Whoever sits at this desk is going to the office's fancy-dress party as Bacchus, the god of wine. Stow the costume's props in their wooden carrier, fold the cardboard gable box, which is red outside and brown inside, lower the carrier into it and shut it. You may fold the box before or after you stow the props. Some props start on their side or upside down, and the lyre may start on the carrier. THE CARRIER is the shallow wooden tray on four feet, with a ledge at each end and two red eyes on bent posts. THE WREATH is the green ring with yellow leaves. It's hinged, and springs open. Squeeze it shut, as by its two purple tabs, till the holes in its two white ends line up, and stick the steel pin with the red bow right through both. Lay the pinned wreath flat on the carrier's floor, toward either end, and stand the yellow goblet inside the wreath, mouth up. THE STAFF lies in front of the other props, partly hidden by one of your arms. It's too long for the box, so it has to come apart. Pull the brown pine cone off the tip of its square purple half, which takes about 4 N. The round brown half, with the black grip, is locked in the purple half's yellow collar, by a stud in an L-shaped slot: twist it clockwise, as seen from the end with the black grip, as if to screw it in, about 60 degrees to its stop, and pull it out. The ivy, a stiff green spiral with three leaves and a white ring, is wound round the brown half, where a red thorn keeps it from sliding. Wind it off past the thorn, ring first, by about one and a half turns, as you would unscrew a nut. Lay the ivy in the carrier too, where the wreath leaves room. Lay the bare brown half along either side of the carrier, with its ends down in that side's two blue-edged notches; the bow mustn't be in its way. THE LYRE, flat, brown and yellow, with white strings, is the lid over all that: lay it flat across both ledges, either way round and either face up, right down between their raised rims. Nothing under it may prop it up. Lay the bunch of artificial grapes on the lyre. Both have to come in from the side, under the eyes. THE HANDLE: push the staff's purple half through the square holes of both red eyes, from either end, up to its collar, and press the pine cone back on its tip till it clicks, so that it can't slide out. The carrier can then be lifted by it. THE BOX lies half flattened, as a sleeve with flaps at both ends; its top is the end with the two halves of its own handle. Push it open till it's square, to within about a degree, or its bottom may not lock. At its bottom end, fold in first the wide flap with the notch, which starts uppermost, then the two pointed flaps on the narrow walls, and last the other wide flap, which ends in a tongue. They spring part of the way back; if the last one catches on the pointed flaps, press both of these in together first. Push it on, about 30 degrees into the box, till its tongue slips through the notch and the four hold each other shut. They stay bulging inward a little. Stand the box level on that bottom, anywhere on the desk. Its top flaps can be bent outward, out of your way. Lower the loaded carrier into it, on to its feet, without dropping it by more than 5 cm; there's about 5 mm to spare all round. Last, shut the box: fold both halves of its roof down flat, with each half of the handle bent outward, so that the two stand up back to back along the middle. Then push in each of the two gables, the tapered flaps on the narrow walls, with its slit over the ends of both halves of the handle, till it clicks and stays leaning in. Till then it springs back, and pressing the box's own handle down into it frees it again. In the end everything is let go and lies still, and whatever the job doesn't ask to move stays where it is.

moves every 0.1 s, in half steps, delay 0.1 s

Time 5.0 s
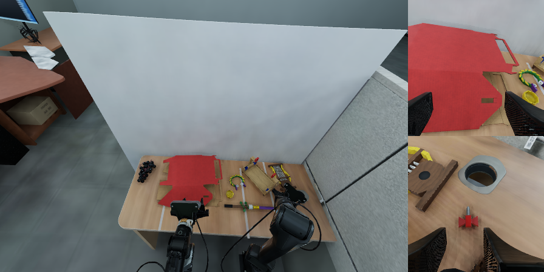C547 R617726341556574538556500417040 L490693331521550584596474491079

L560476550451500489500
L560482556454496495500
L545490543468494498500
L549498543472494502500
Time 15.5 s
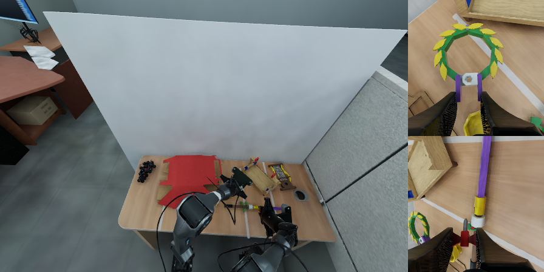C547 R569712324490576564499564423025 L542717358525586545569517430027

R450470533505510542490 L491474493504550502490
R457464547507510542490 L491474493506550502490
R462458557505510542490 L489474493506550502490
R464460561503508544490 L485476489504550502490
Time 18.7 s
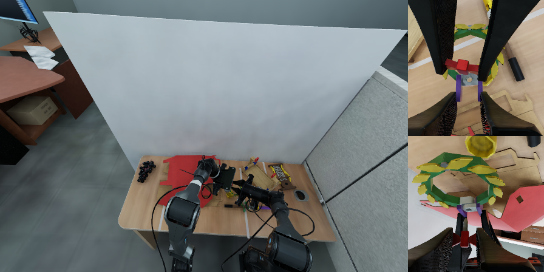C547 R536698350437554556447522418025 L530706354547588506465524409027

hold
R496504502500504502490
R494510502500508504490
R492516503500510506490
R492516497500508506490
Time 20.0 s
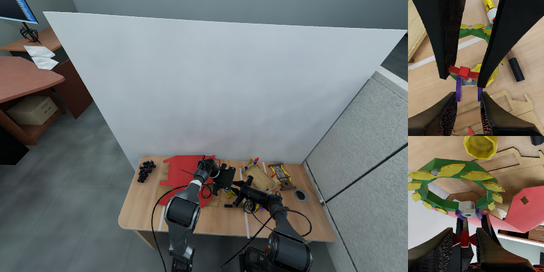C547 R535700350438552560442521421025 L530706354547588506465524409027

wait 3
R500502502
R498506502
R498510504
R500516504
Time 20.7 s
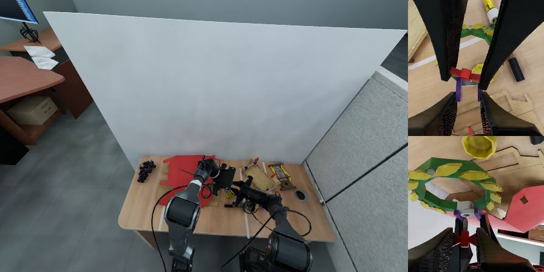C547 R534701350438551560442522422025 L530706354547588506465524409027

R500516504
R500516504
R502518506
R500518504
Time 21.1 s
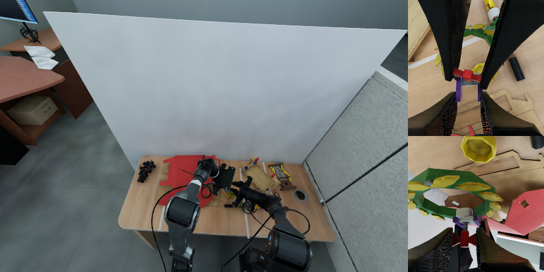C547 R534703351438551560442521422025 L530706354547588506466524409027

R500512502
R502508502
R502508502
R502508500
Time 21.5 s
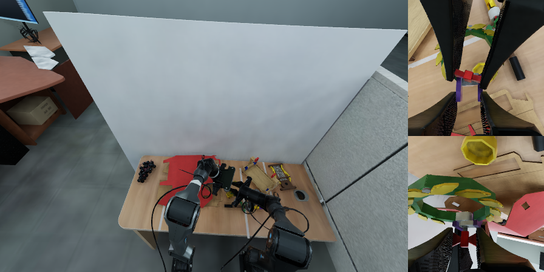C547 R534704351438551560442522422025 L529706354546588506466524409027

R502506500
R502506500
R502506500
R502506500
R502504500
hold
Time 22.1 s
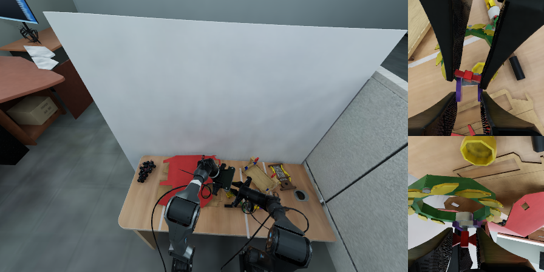C547 R534704351438551560442521421025 L529706354546588506466524409027

hold
R502502500498500500515
R502502500498500500515
R500502500498500500511
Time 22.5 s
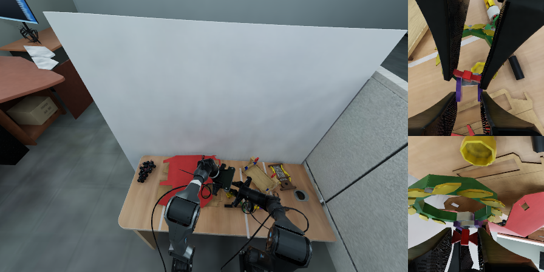C547 R534705351438552559442521421038 L529706353546589505465523409027

R498496500 L500498504
R498494500 L500498506
R498494500 L500498506
R498494500 L500498504
R498494500 L500498504
R500496500 L500498504
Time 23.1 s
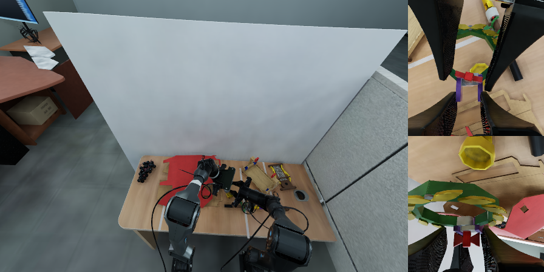C547 R534705351438552559442520421039 L530706353546589505465523409027

R500496500 L500498504
R498496500 L500498504
R498496500 L500498504
R498496500
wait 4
R521488483502500500506
R544480465502500500506
R554476464499494490500
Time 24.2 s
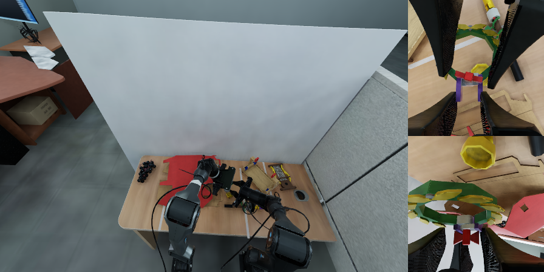C547 R537703349439551560441522422044 L530706354547588505465524409027

R554478470495488480500
R549478489494484468500
R548480503493482460500
R547482509493480456500
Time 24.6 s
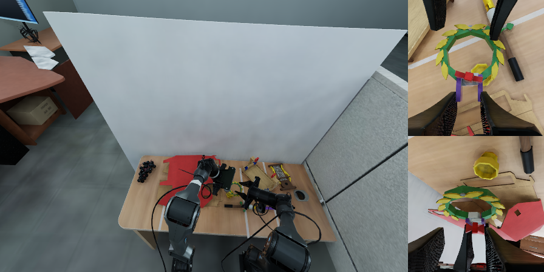C547 R546699347443561554452528417044 L530706354547588505465524409027

R547482511491480455500
R545484511491480457500
R545488511491480457500
R545492513489480457500
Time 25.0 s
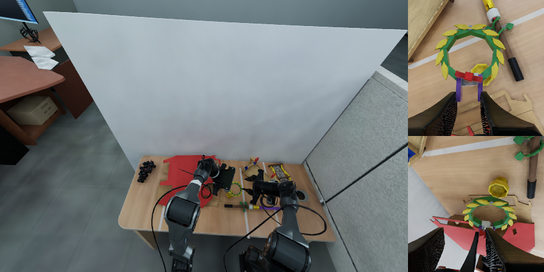C547 R554694349455576547470536412044 L530706354547588505465524409027

R547494513489480457500
R547494513489480457500
R547496515491480457500
R547498515491480455500
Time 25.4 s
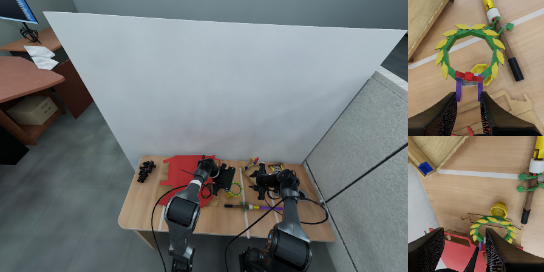C547 R561692352470587539490537408044 L530706354547588505465524409027

R549500517491480455500
R549502517491480455500
R549502517491480455500
R549504517491480455500
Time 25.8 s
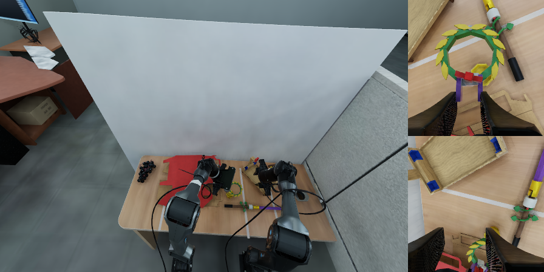C547 R569690354489594532510533406044 L530706354547588505465524409027

R551504519491480455500
R551506519491480455500
R552506521491480455500
R552506521493478454500
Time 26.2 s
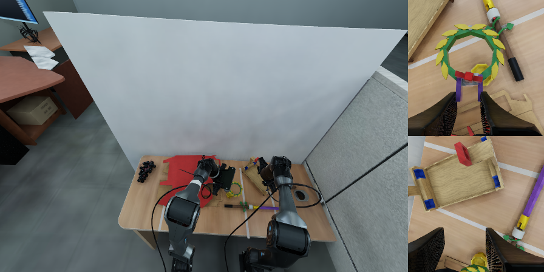C547 R576690356509596527528524407044 L530706354547588505465524409027

R552506523495478452500
R536504522498484466500
R532504522498484470500
R529508520496486472500
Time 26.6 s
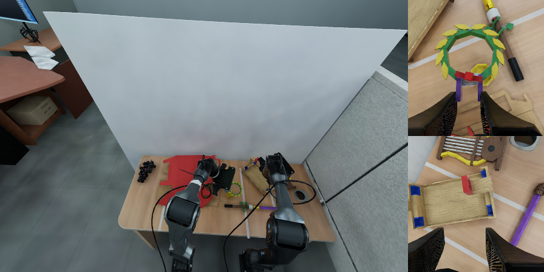C547 R583690357526593526540514409044 L530706354547588505465524409027

R529508520496484472500
R521510517499488480500
R517512515499490482500
R515512513497490484500
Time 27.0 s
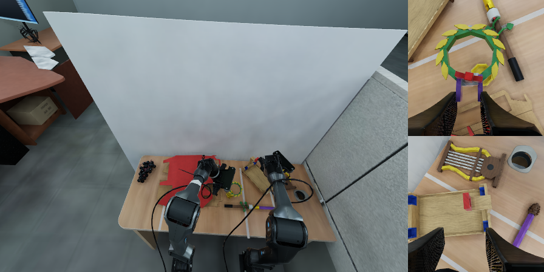C547 R587689359536589527546508412044 L530706354547588505465524409027

R517512515497488482500
R517512515497488482500
R517514515497488480500
R513512513497490486500
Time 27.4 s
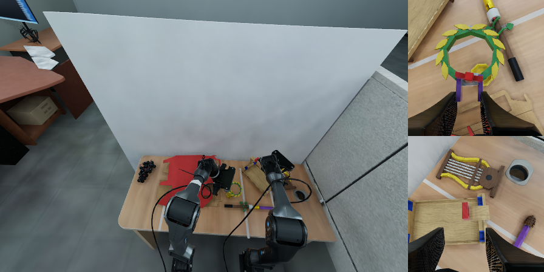C547 R590689360543586527551502414044 L530706354547588505465524409027

R507512512497494492500
R501512510
R499512508
R499512508
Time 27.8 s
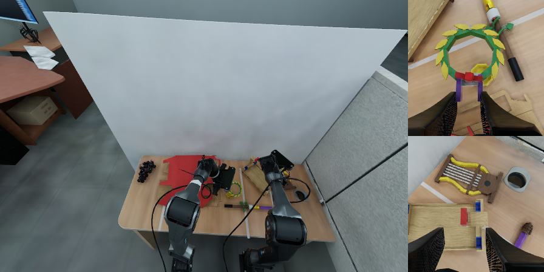C547 R591690360545585527552499415044 L530706354547588505465524409027

R499512508
R498510506
R500506504
hold
hold
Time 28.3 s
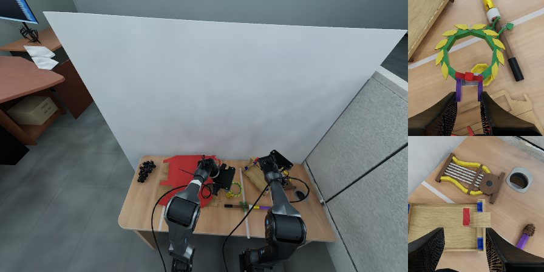C547 R590691361545585527553499415044 L530706354547588505465524409027

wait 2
R508516503
R515526509502500498500
R517532511
R515522507
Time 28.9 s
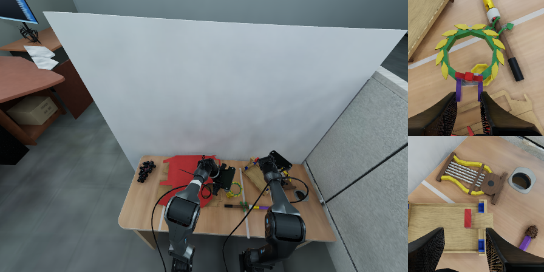C547 R591694363546584528554499416044 L530706354547588505465524409027

R513518507
R512514505
R512516505
R512516503
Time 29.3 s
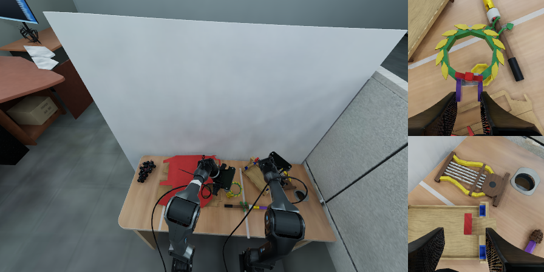C547 R593697364546584529554499416044 L530706354547588505465524409027

R512516505
R512514505502500500500
R512512503
R508508501
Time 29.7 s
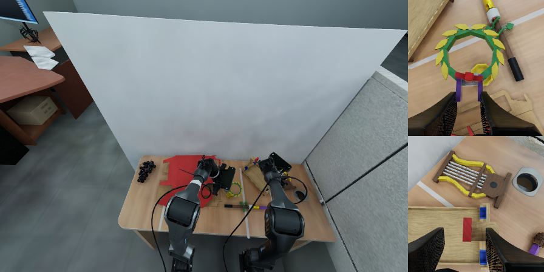C547 R594700365546584529555499416044 L530706354547588505465524409027

R506502500
R504500500
R506500498
R504500498
R504500498
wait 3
R500498500500500500460
